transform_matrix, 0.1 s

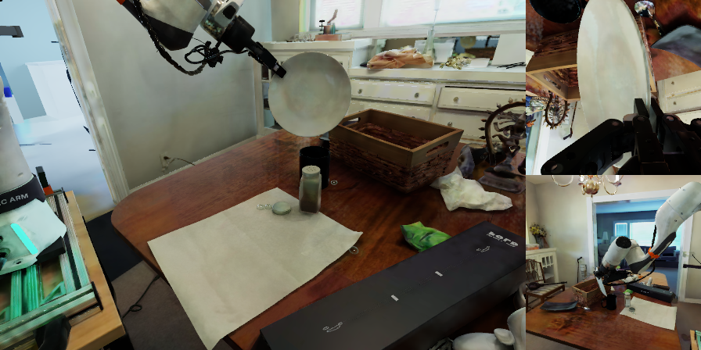R 640 -97 286, 63 -39 -67, 50 87 -3, 8. Camera 117 -687 382, 53 71 -46, 78 -62 -6
matrix: -0.592 0.500 0.632 0.640 0.313 0.866 -0.391 -0.097 -0.743 -0.033 -0.669 0.286; gripper: 0.008

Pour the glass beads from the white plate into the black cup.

matrix: -0.680 0.495 0.542 0.659 0.249 0.850 -0.463 -0.063 -0.690 -0.180 -0.701 0.276; gripper: 0.000
